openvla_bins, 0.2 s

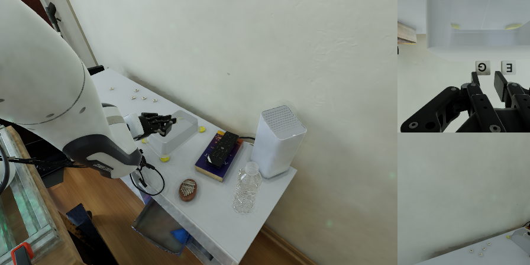R -103 -48 735, 66 -25 71, -72 -47 51, 26. Camera 577, -3 -71 -70

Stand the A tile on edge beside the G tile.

126 124 125 120 124 119 78
